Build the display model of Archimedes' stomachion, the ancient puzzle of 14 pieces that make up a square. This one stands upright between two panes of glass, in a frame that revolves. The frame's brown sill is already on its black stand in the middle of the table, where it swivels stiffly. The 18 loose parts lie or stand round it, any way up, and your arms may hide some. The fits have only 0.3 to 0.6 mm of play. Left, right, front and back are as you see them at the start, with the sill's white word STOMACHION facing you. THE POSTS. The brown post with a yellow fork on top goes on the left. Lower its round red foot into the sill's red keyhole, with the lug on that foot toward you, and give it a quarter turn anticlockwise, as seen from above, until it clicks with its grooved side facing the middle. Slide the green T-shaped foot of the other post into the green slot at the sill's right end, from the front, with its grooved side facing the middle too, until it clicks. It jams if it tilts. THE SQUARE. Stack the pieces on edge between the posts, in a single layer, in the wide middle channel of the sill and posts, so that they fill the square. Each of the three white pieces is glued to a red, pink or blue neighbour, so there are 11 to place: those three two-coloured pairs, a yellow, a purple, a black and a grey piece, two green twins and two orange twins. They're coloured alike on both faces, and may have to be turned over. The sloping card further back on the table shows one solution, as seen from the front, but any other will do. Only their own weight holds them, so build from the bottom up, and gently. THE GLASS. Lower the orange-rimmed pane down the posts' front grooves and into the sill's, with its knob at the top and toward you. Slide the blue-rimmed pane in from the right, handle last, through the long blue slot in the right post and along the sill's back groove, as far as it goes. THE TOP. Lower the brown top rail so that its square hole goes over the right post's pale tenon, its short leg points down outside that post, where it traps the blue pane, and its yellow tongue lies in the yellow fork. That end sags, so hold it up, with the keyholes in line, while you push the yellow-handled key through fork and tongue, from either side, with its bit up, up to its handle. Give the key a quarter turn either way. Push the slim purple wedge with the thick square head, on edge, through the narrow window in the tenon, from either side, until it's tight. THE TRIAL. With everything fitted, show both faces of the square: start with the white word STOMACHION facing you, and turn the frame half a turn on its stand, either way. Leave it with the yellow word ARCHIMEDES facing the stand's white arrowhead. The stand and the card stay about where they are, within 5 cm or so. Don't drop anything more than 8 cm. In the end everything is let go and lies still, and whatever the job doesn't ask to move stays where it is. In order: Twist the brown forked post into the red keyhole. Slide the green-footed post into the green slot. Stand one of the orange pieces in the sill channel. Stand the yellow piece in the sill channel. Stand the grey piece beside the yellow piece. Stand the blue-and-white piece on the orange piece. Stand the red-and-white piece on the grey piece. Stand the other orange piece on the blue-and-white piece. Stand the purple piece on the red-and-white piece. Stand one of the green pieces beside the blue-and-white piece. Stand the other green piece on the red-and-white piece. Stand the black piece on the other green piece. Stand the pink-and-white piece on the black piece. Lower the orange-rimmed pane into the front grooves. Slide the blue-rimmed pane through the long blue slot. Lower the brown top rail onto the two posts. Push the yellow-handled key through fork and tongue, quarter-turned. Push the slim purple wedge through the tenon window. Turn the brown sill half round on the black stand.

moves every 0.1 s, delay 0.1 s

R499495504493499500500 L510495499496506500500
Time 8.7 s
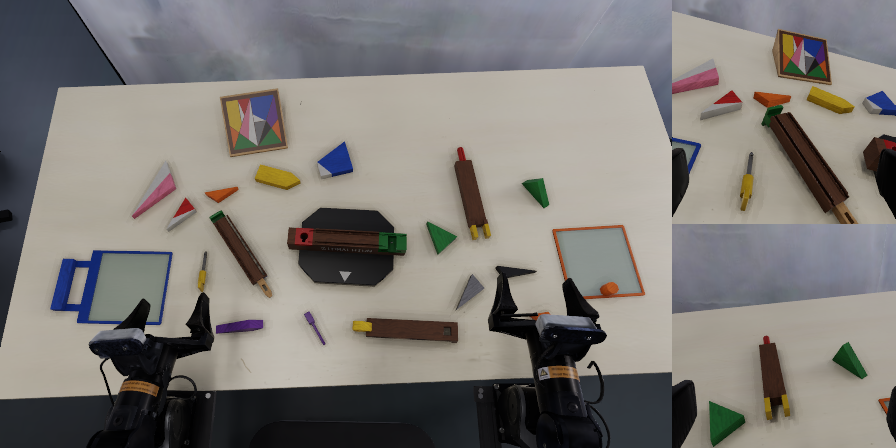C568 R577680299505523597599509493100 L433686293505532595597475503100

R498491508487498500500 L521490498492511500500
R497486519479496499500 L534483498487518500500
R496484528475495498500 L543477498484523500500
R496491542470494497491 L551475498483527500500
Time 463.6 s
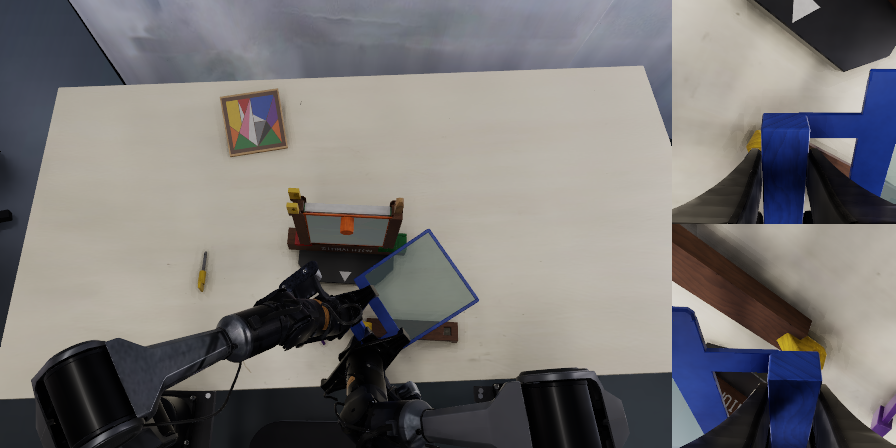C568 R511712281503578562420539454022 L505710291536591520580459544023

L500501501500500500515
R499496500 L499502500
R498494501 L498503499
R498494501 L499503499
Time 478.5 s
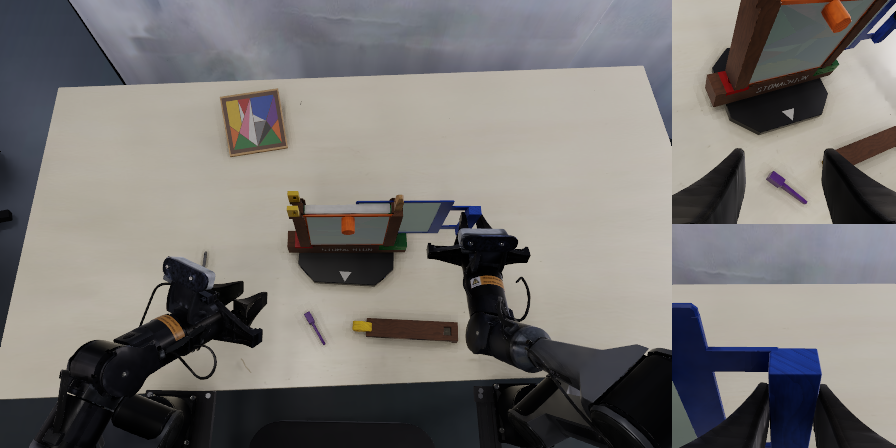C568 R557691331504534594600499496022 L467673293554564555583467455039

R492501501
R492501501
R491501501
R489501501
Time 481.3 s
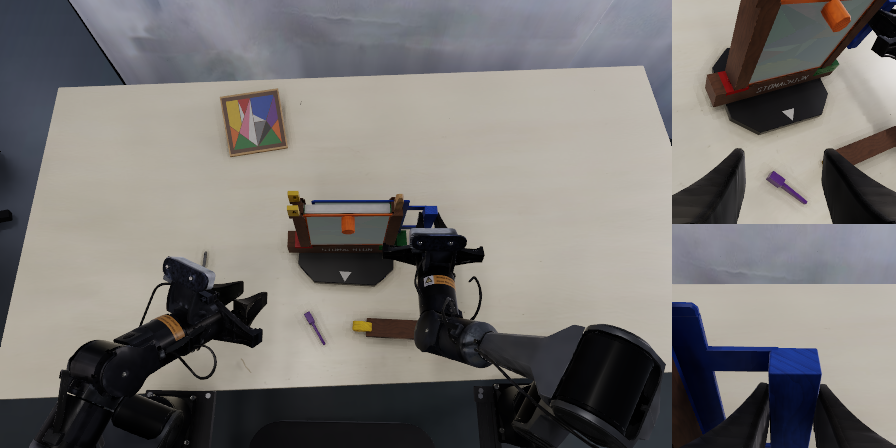C568 R539691331504535594600499496022 L467673293554564555583467455039

R488500501499498500490
R489500501
R492500500
R495501500
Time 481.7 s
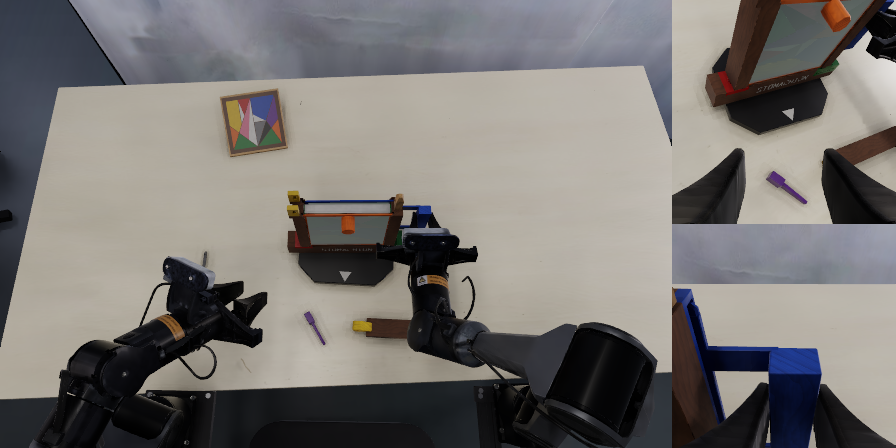C568 R536691331504535594600499496022 L467673293554564555583467455039

R495501500
R495501500
R495501500
R496501501
R495501500
R496501500
R496501500
R495501500499499501514
R495501500
R494501501
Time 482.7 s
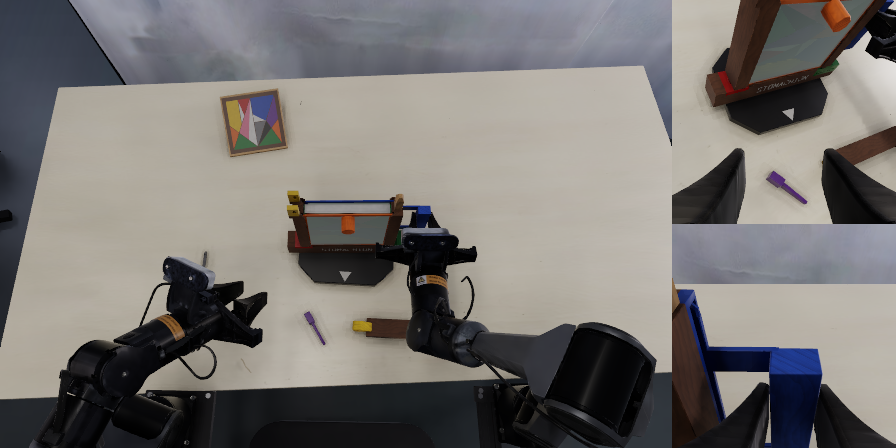C568 R535691331503535594600500497028 L467673293554564555583467455039

R499502500500500499492
R501502499500500499491
R500502499500500499494
R498502499
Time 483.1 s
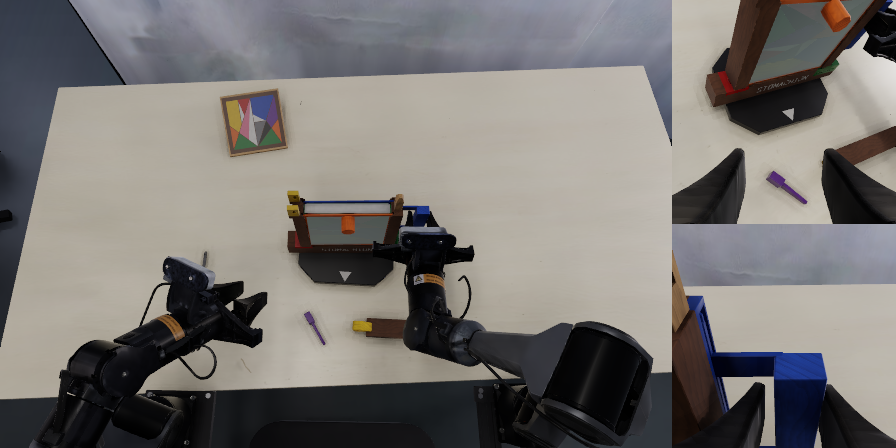C568 R535690331504535594600500495027 L467673293554564555583467455039

R497502499
R497502499
R497502499
R497501499
R498501499
R498501499
R498501499
R499501500
R500501500500500500500
R500501500500500500510
R500501500500500500510
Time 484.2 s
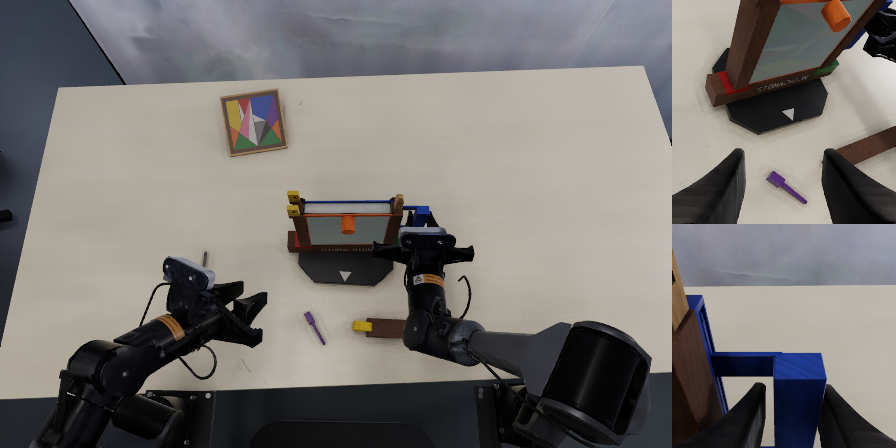C568 R535691331504534594600500496029 L467673293554564555583467455039

R501500500500500500505
R504500501
R504500501
R504500501
R503495493
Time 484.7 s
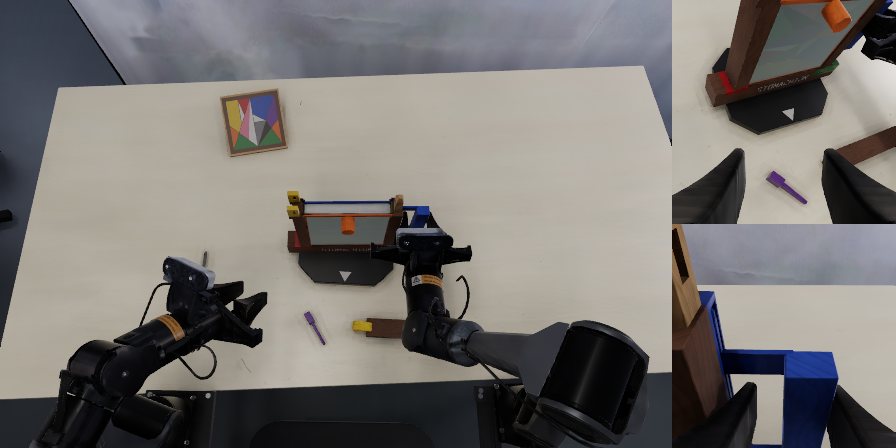C568 R534691331503534594600499497036 L467673293554564555583467455039

R503491486501502500500
R504484482
R505476482
R507485484495499504500 L497499515504498505500
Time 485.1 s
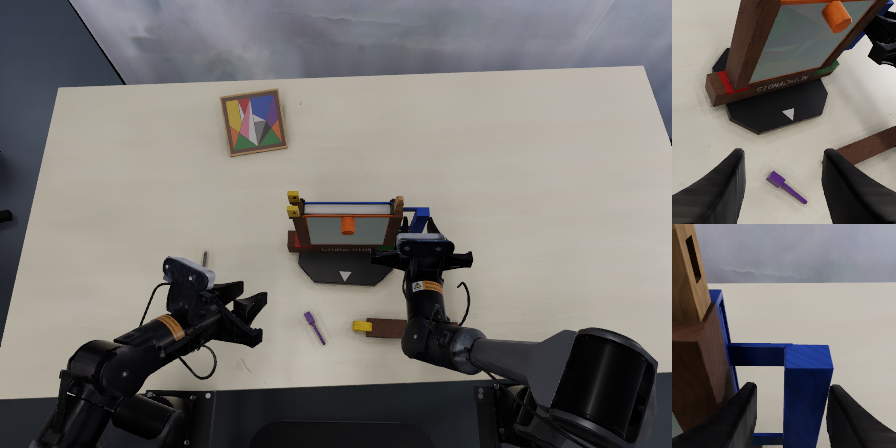C568 R534689327503535594600500496036 L467673293554564555583467455039

R510497485488496509500 L494499530507496511500
R512516480480492515500 L500490549515496515500
R512530474475490518500 L507478561523497516500
R500521473476485522500 L526467561528503512500
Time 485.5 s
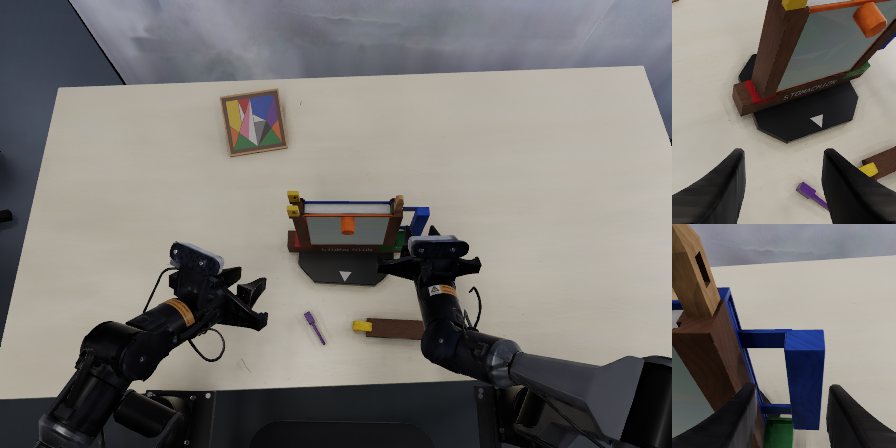C568 R535689322491548587599512504036 L466675301544567559588481456039

R486506475480481525500 L541461556531508509500
R481480482487478522500 L557462541529515504500
R483464486492477517500 L568465529526519501500
R496459492497480507500 L575473513521524499507
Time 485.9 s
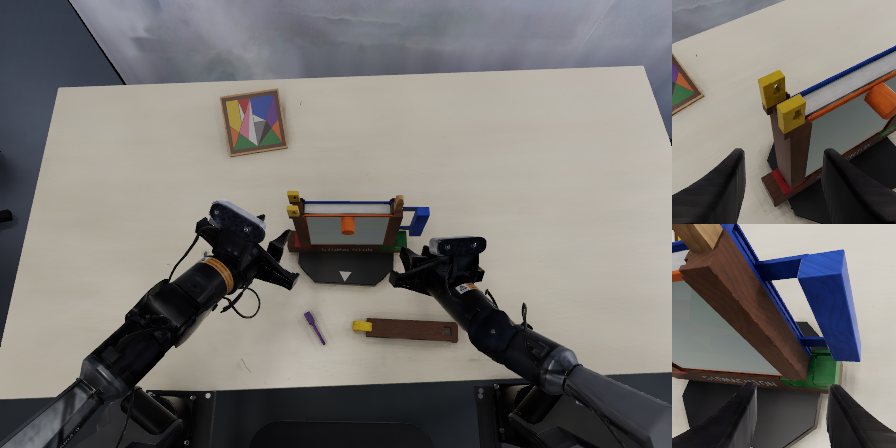C568 R531690314461561569591538518036 L478668318542555572584507446039

R511467496499489498500 L554481505514517498507
R530470497498493489500 L556486498512519498500
R552475498497501482500 L561494489509521498500
R565475496496505478500 L572500482509527498500
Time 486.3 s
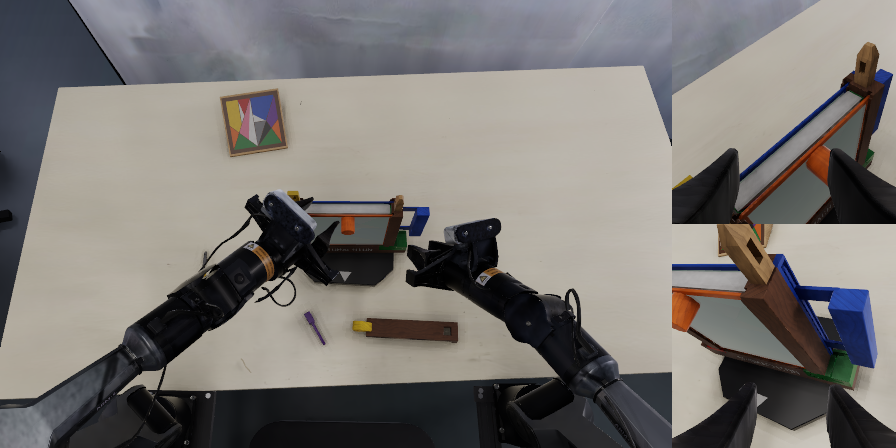C568 R535680313452565559588537530036 L496665321557545569570517431046

R571480491495512477500 L572511474506529499509
R573483488494515478500 L568518469503529500509
R566485487495517481500 L560529463499528502508
R559485486496517484500 L553535461496528502500
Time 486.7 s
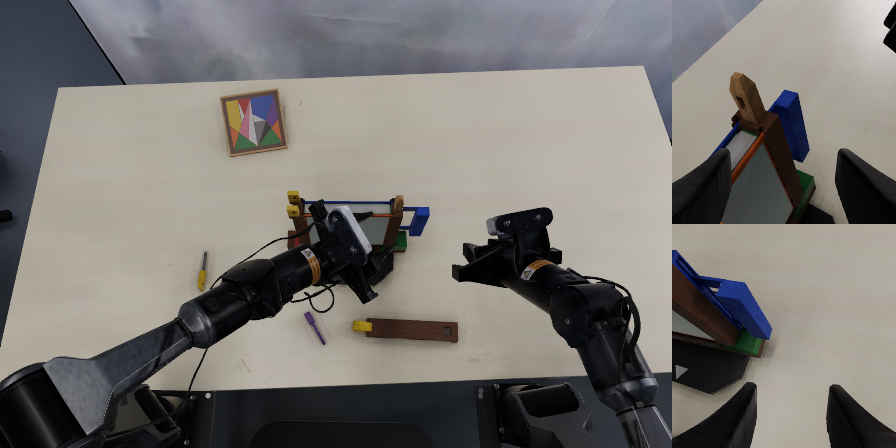C568 R557675311477579557597514519036 L518673314574545551546522414055

R546486487498515488500 L544543461494526503500
R538487488499513491500 L537548461492524504500
R523489493501508495500 L529552461491522504500
R511491498502505499500 L523553461490521504500
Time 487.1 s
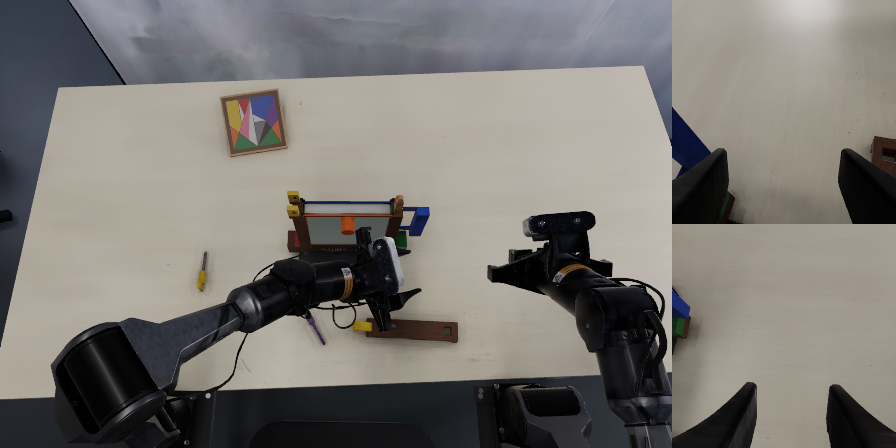C568 R573673306498584554600499504036 L531691303581553525519516403058

R503493501504502501500 L517547463491519503500
R500493502504501501500 L514542464491517502500
R499494503504501501500 L510531470493514501500
R498494503504501501500 L508523474494512500500
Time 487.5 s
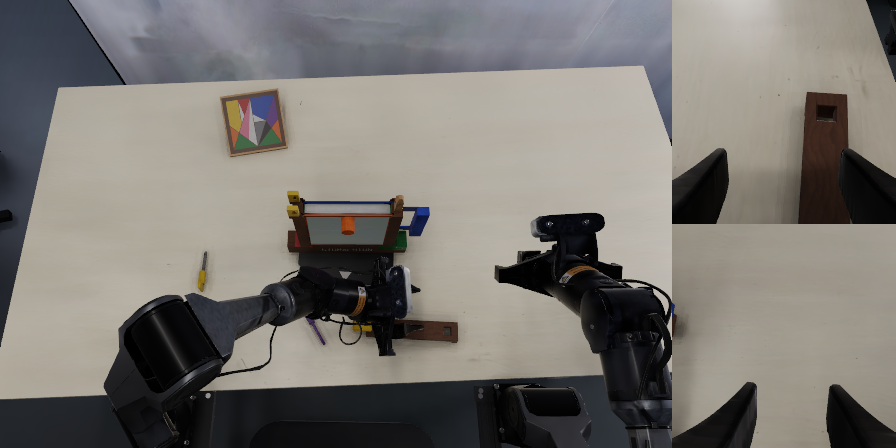C568 R575672306501584554600498501036 L535710291580560503501503400058

R499495503503500501500 L507509484497508499500
R499495503503500501500 L506499491499505498500
R499497502 L506493496501503497500
R499498502 L506492498501502497500
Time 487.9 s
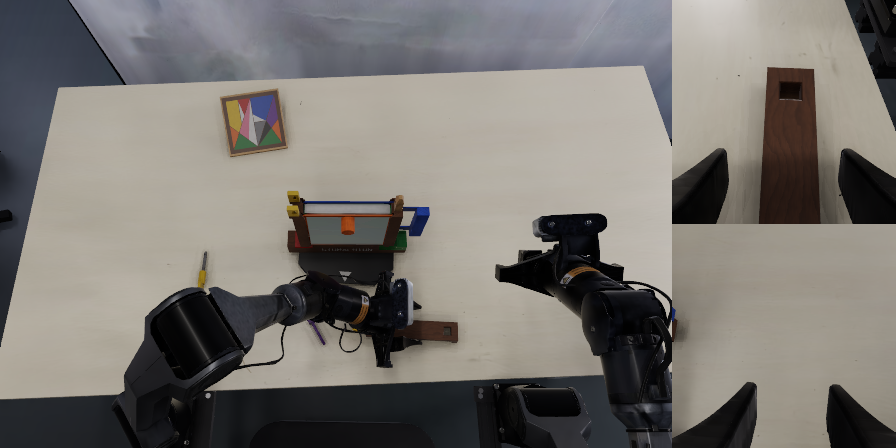C568 R575671306501583556600498500036 L536715286579561494494499400058

L506492498501502497500
L506492499501502497500
L505493499
L503496499
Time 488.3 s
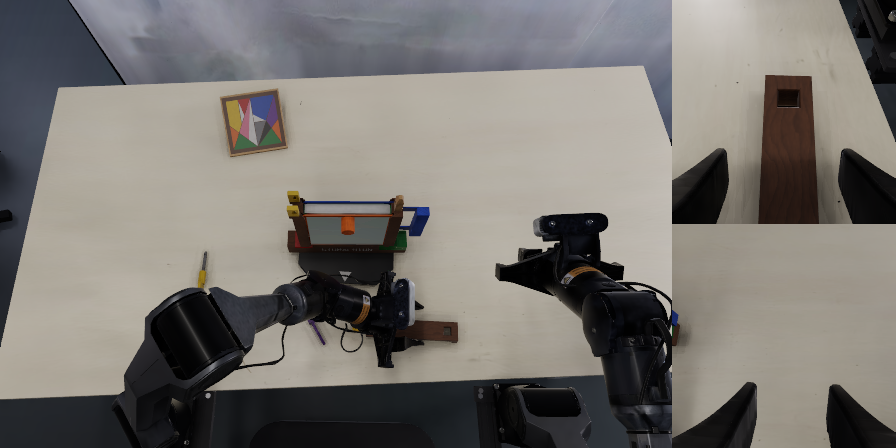C568 R574671306501582557600499501036 L537714286580560494493499400058

L501498499
hold
hold
hold
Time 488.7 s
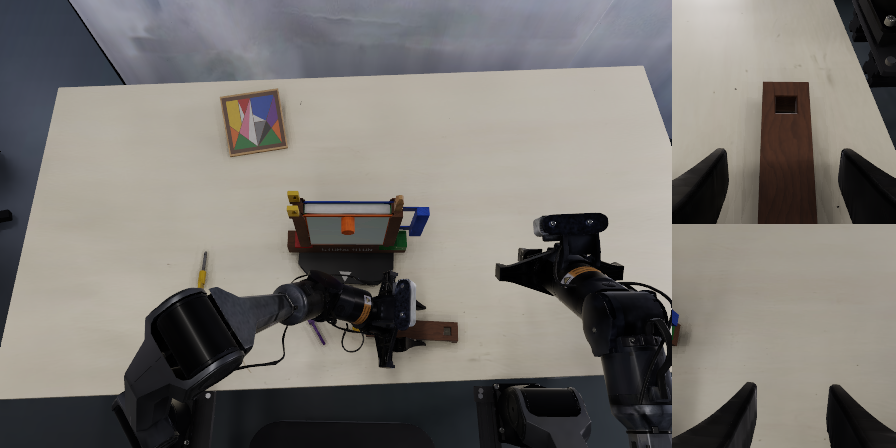C568 R574671306500582557600499501036 L537714286580559493492500400058

L507504500
L515510499
L513510499
L513512499
L512512500
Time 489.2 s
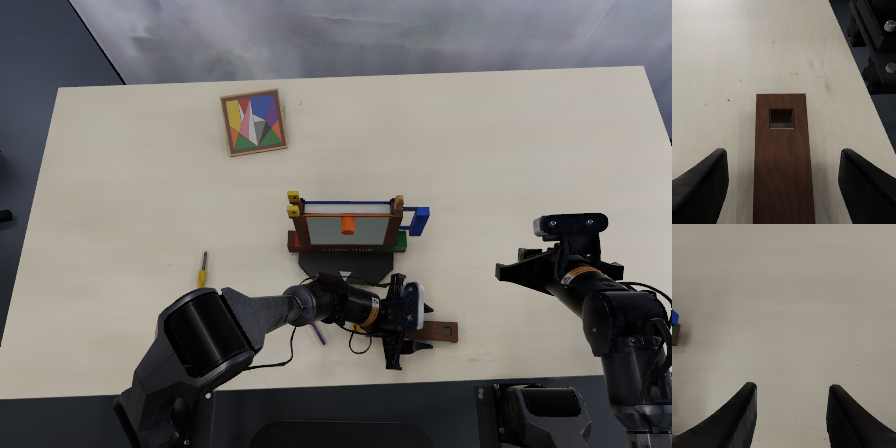C568 R574671306500582557600499501036 L541715284581559492490500401058

L513512501
L511512502
L507510503
L505510504500497502500
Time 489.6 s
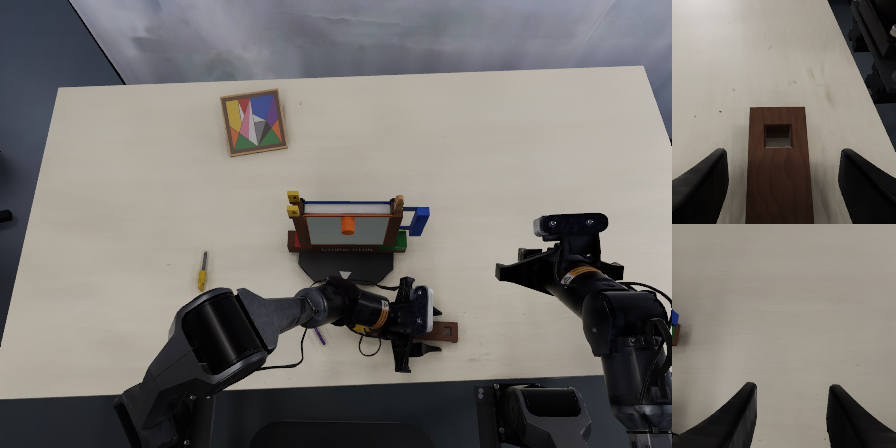C568 R574671306500582557600499501036 L545718284581558491489500401058

L505510504500497502500
L506510504
L506510503
L505509504
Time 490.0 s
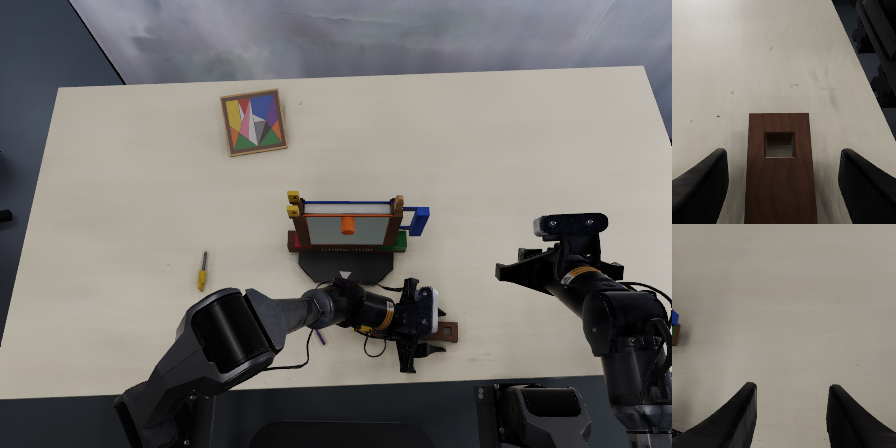C568 R574671306500582557600499501036 L548719284581558492490500401058

L502508504
L500507504
L499506504500498502460
L499506504500498502460
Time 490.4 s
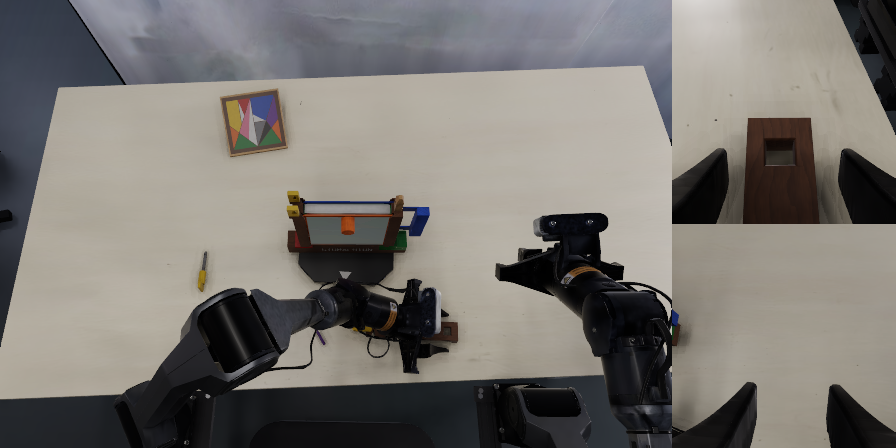C568 R574671306500582557600499501036 L549720284581558492490500401051

L499505504500498502460
L498506504500498502467
L498505504500498502467
L498505503500499502467
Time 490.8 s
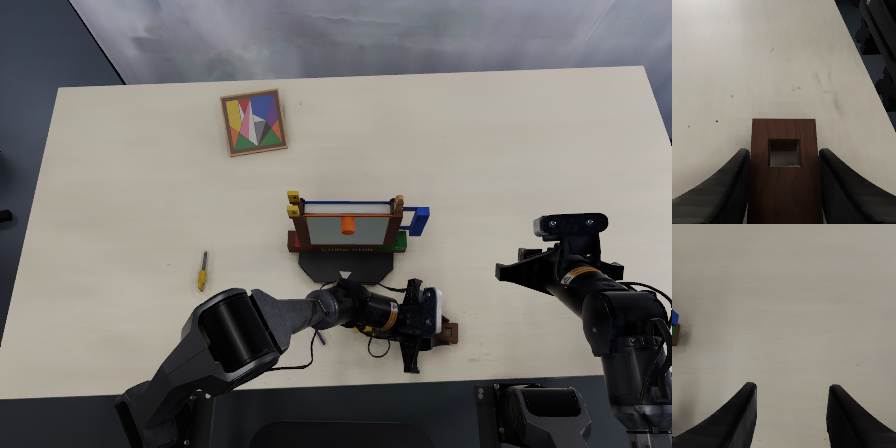C568 R574671306500582557600499501036 L549720284581558492490500400034

L498505502
L498504501
L498504501
L498504501
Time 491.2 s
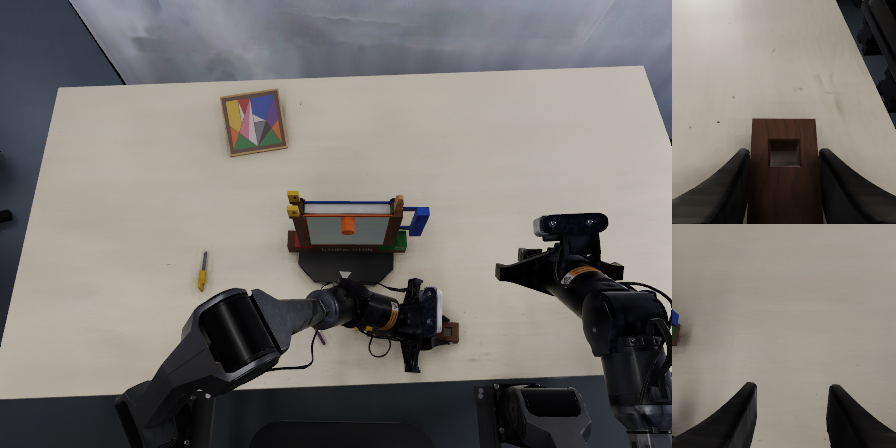C568 R574671306500582557600499501036 L549720284581558492491500400034

L498504501
L498503500
L498503500
L498503500
L499502500
L499502500
L499502500
L499502500
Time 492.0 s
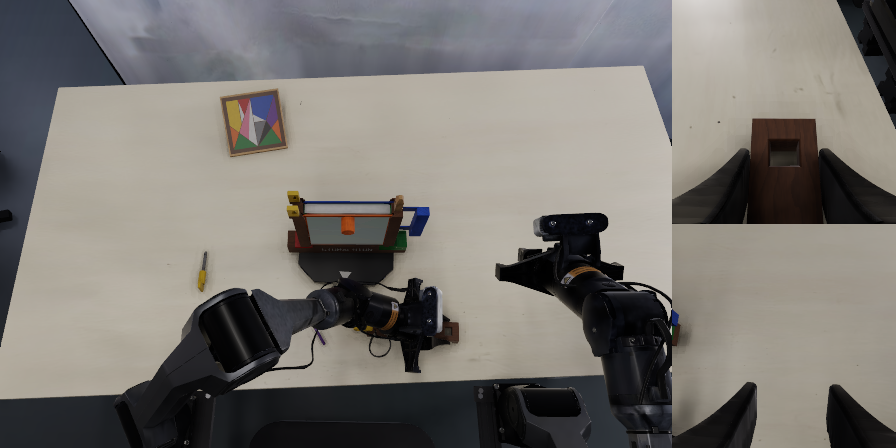C568 R574671306500582557600499501036 L549720284581558492491500400034

L499502500
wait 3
L499493501
L500484501
L500475502
L499466502
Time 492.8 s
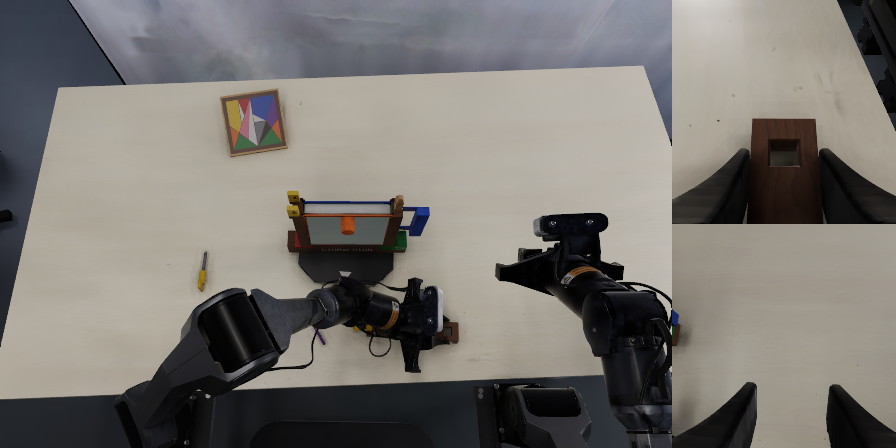C568 R574671306500582557600499501036 L549720284580560492491499400034

L501453510504497496490
L504440516507495492490
L503425524511491488490
L500418529513489487490
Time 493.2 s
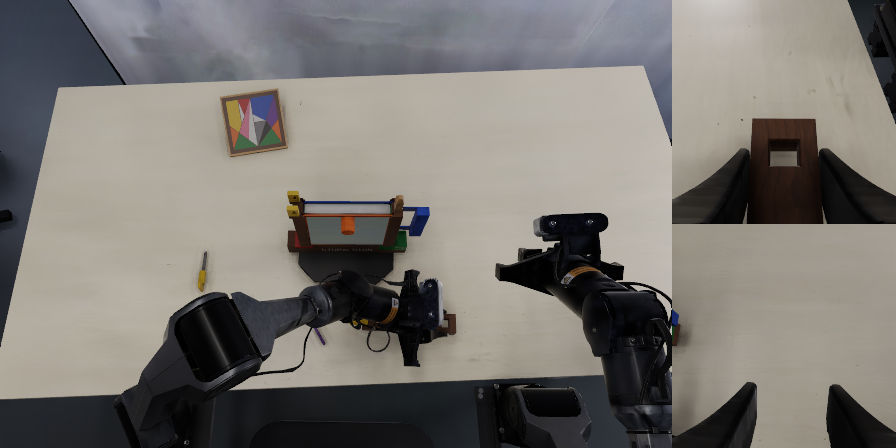C568 R574671306500582557600499501036 L547712288578562498495504400034

L494414531514487486490
L490414533514486486490
L486416537514485487490
L484419541514483488490
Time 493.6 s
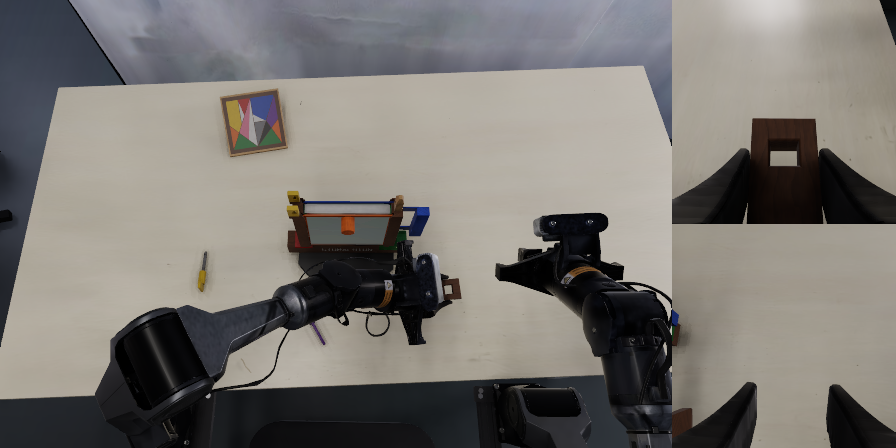C568 R574671306500582557600499501036 L544691299582554520511519402034

L481423546514481489490
L481424549514480490490
L477425552513480491490
L474426552512479492490
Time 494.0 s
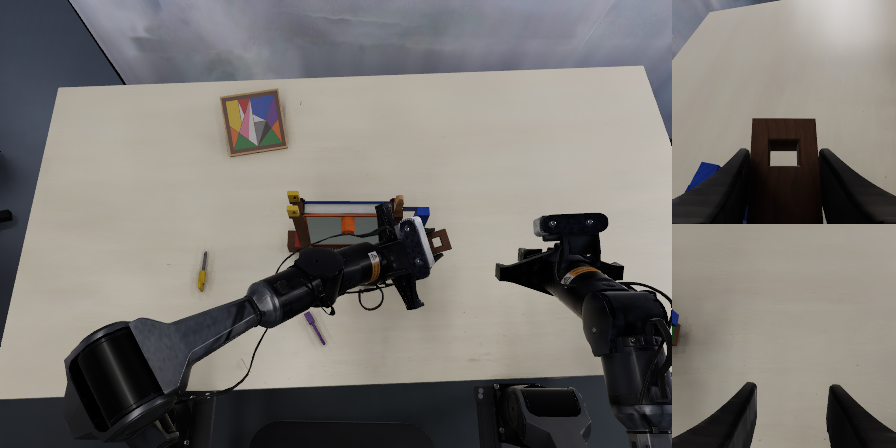C568 R574671306500582557600499501036 L537675315577546545532533411034

L468430551509478494490
L464433550507478496490
L455439549503478500490
L447444549499477503490
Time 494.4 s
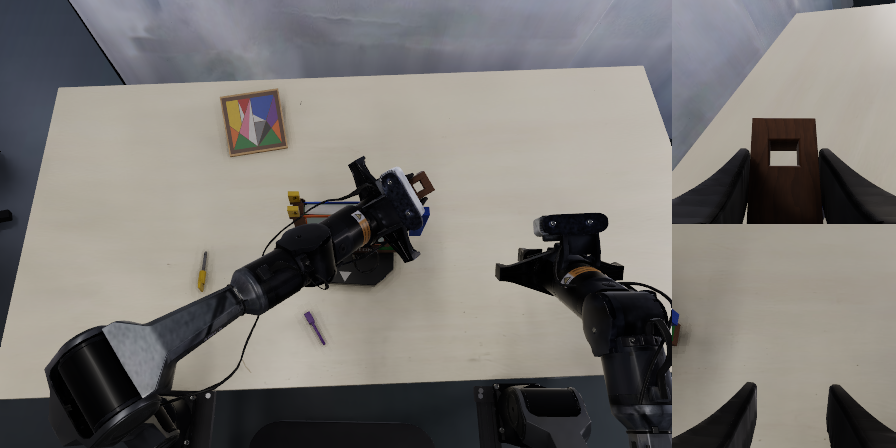C568 R574671306500582557600499501036 L527661333562542566553540425034

L450450532490484506490
L455454519484491507490
L474462495479508506490
L492472477477521504490
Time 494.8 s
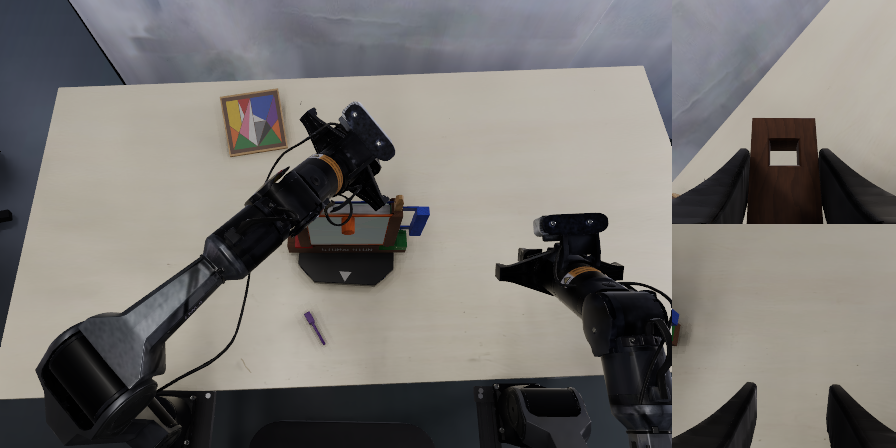C568 R574671306500582557600499501036 L509651345542558570563537432034

L511479463480533499490
L523482458484539495490
L530494463489538492490
L533504469491536490490
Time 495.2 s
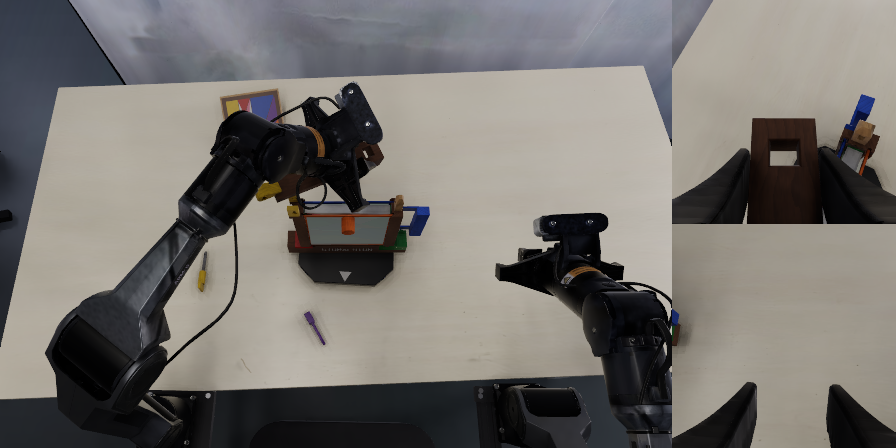C568 R574671306500582557600499501036 L511650336556575535537516408034

L530513479493528490490
L526516486495522490490
L520510492498515490490
L516506494499510491490
